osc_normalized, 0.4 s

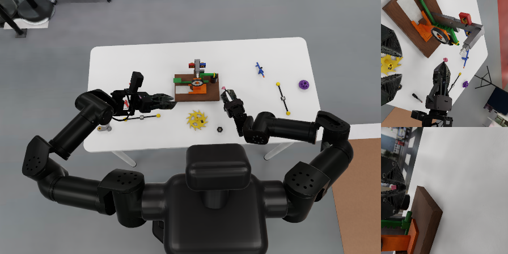R 523 -119 81, 83 15 -53, -30 94 -19, 5. L 426 132 202, 24 -82 -52, -76 -49 42, 28. Camera -24 57 1250, 30 0 -95, -2 -100 -1

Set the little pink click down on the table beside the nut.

[-0.233, 0.332, 0.202, -0.128, -0.346, 0.248, 1.00, -0.059, -0.163, 0.148, 0.139, -0.069, -0.132, 0.44]
